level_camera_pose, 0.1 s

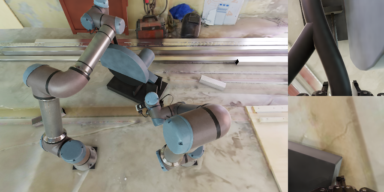R 46 1046 532, -2 96 29, -25 27 -93, 0. L -278 739 881, -17 98 7, -58 -4 -81, 40. Camera 1084, 1 85 52, 100 -1 0
R512761383498596529475527407000 L431685470483598507442496419040

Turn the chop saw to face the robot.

R514761385498596529473527408000 L428684468482598506445495416040
